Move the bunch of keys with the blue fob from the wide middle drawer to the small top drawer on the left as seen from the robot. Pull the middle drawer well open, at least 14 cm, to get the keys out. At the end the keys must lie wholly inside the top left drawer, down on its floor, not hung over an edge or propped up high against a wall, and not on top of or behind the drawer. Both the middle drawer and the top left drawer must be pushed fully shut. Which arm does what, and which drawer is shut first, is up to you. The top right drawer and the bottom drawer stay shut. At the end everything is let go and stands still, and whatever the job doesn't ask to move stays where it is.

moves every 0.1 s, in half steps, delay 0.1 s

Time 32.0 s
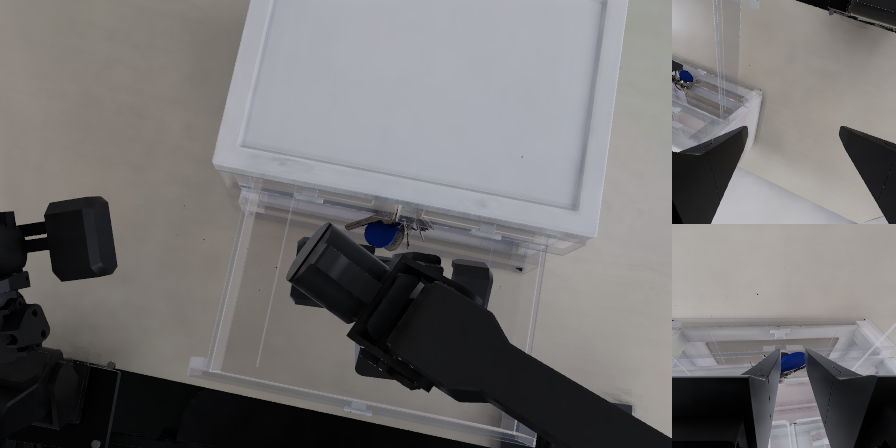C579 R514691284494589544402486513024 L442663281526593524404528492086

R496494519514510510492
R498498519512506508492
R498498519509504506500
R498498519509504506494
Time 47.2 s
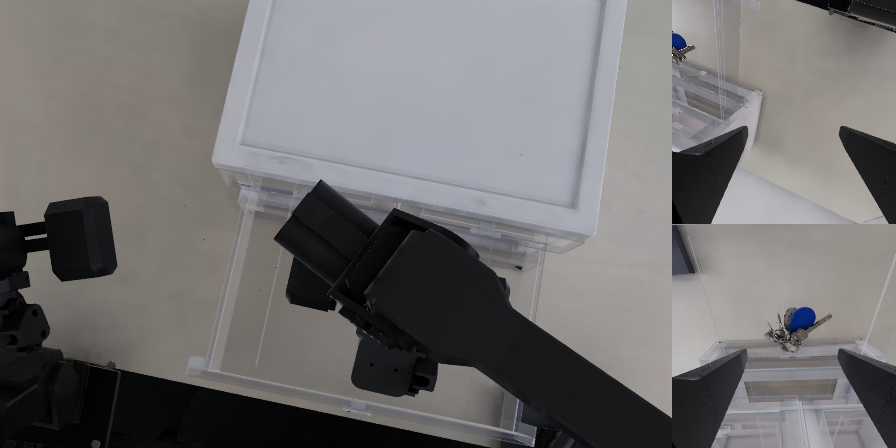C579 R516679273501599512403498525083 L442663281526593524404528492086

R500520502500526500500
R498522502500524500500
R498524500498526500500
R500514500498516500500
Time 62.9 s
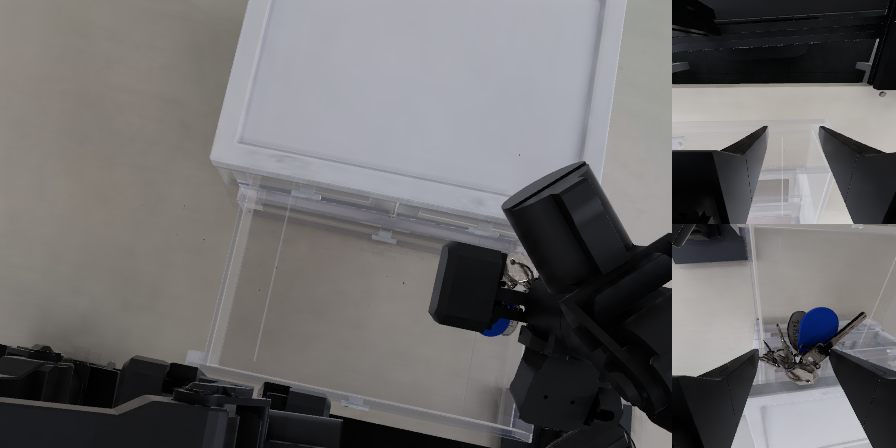C579 R542657270490597521403486518062 L477688247498599516402495519048

L507510497
L508510498
L506508499
L506508499
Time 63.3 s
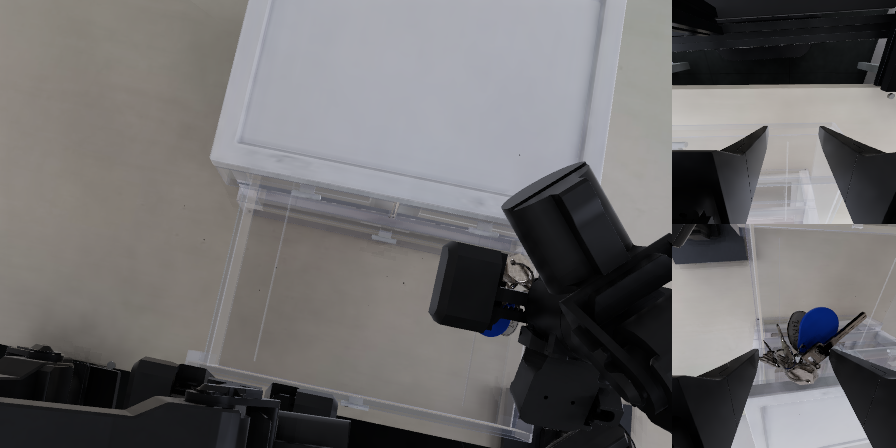C579 R542657270490597521403486518062 L479690247498599516402495519048

L506506499
L504508499500498500496
L504508497
L506508497
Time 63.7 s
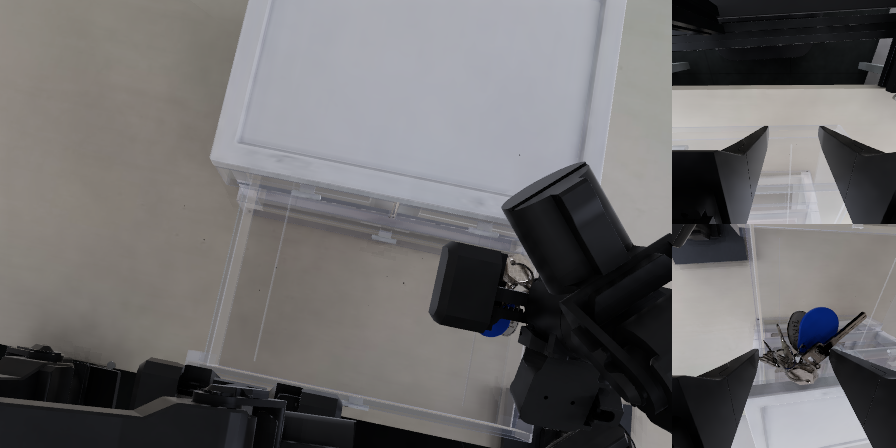C579 R542657270490597521403486518062 L480691247498599516402495519043

L506506499
L506508499
L506508499
L506508499
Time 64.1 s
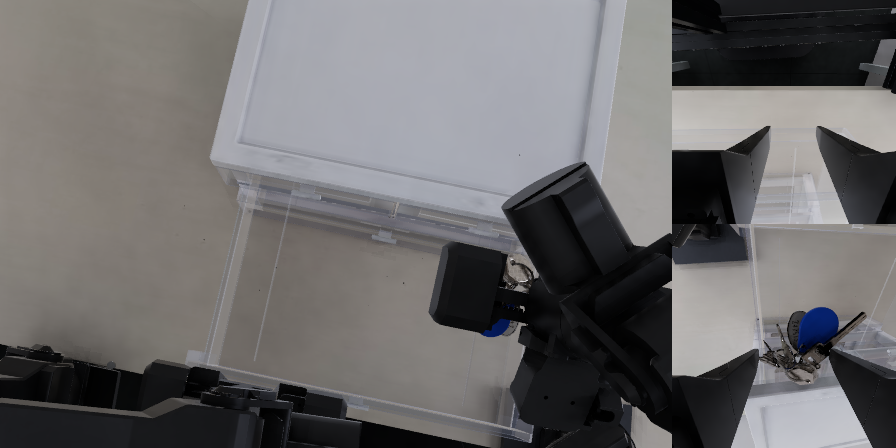C579 R542657270490597521403486518062 L481693247498599516402495518043

L504506499
L502504500
hold
hold
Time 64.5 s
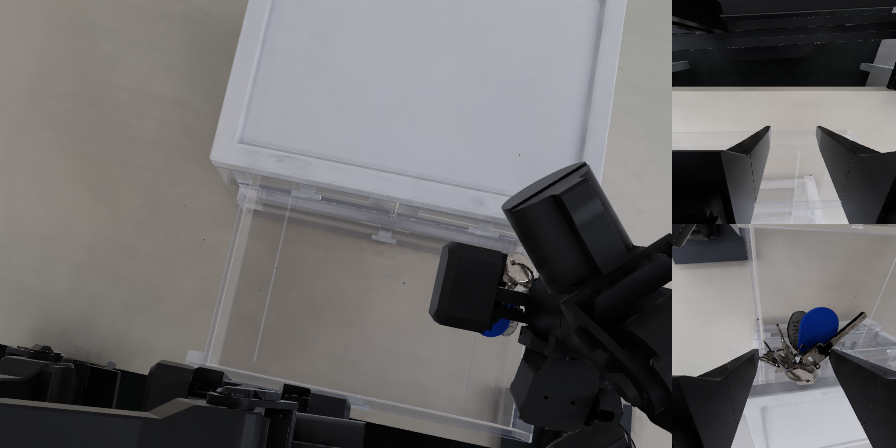C579 R542657270490597521403486518062 L482694247498599516402495518043

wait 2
L502500510506502499500
L503500524510502498500
L502500532512502498500
L506500531510500498500
L506500529508500498500
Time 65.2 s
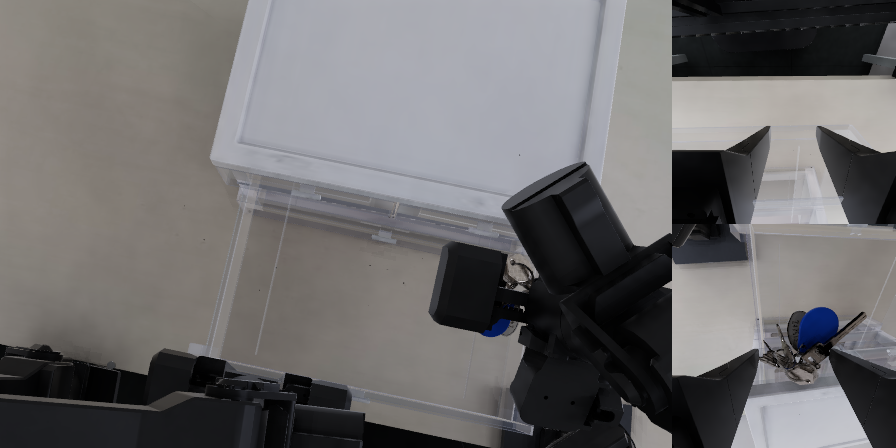C579 R542657270490597521403486518062 L482694251499598521402495519043

L508500531508500498500
L508500531506500499500
L508500531506500499500
L508500531506500499500
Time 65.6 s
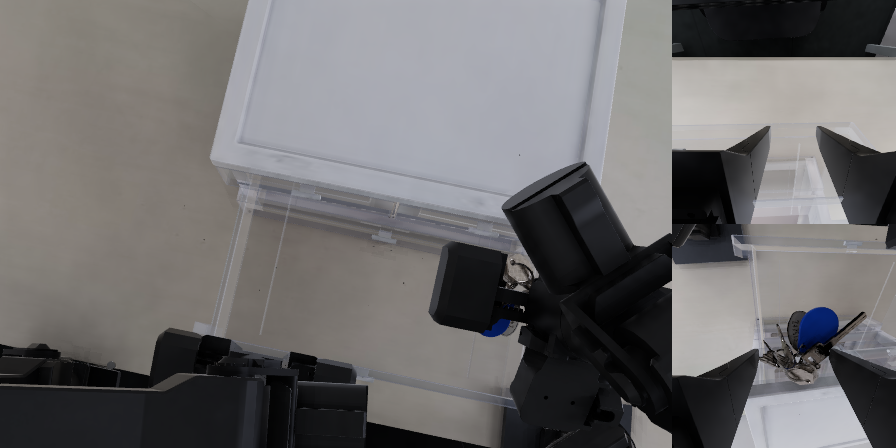C579 R542657270490597521403486518062 L484694257500597525402495519043

L508500531506500499500
L508500529506500499500
L510498531506500497500
L508498531506500497500
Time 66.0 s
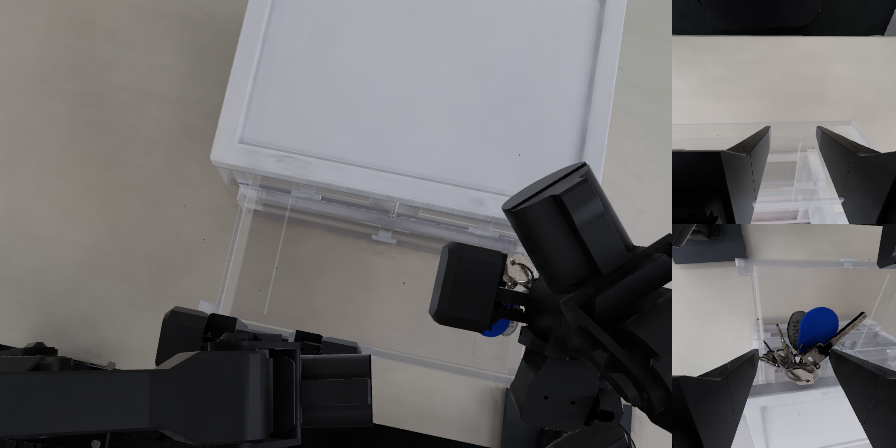C579 R542657270490597521403486518062 L485694262501596529402495519043

L508498531506500499500
L508500529506500499500
L508500529506500499500
L508500531506500499500
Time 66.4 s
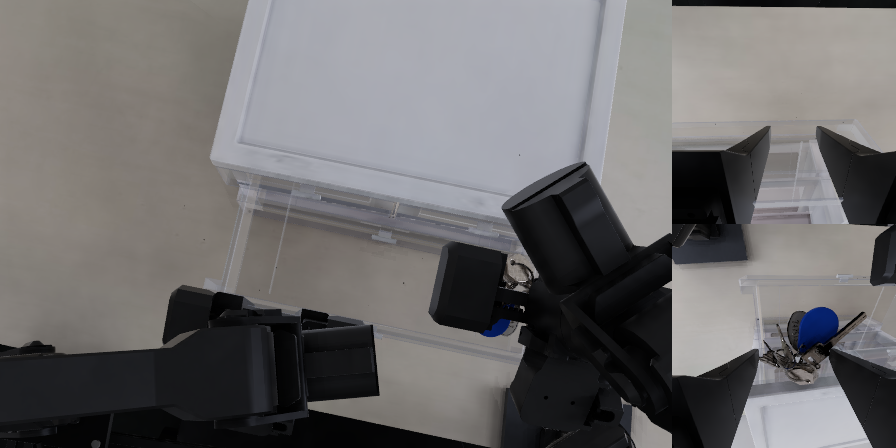C579 R542657270490597521403486518062 L487694268502595532402496519043

L508498531508500498500
L508498531508500498500
L508498529506500499500
L508500531506500499500
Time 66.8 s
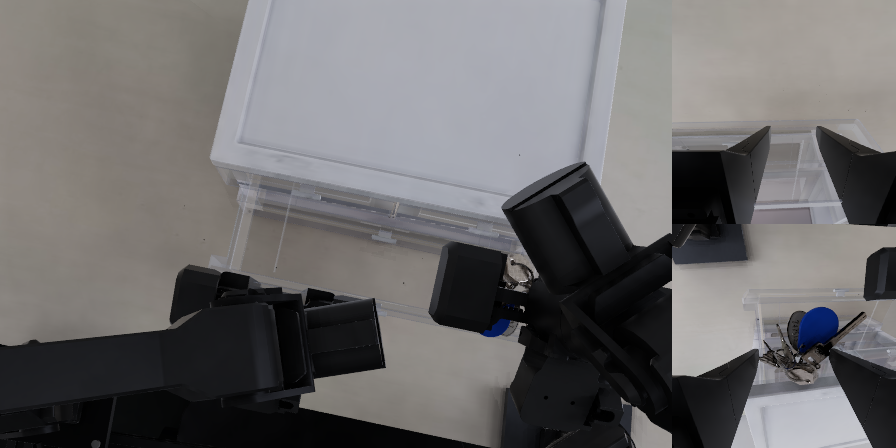C579 R542657270490597521403486518062 L488694274502593536402495519043

L510500529
L508500531506500499500
L508498531506500499500
L508498531508500498500
